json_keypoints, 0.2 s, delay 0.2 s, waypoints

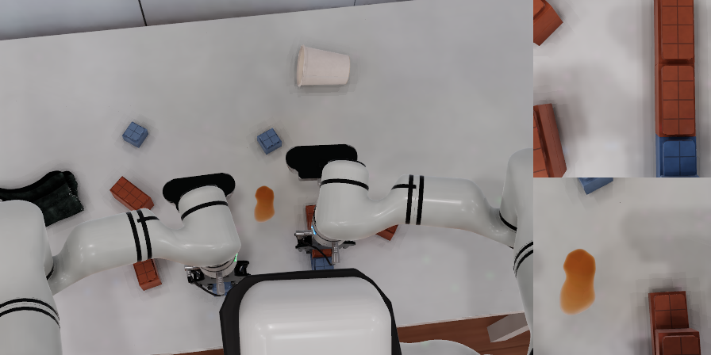R 279 -87 40, 7 0 -100, -6 -100 0, 31. L 244 79 38, 0 0 -100, -1 -100 0, 31. Camera -11 40 1162, 35 -5 -94, -13 -99 0
{"right": {"points": [271.3, -86.4, 159.5, 280.8, -61.4, 39.7, 277.8, -112.5, 39.8]}, "left": {"points": [244.5, 78.1, 158.3, 244.2, 53.0, 38.2, 244.7, 104.1, 38.3]}}

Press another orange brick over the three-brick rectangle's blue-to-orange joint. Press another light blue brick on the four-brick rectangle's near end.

{"right": {"points": [271.4, -85.8, 155.2, 280.4, -67.3, 35.5, 278.3, -105.1, 35.5]}, "left": {"points": [244.4, 78.1, 156.2, 244.2, 59.6, 36.1, 244.5, 97.3, 36.3]}}
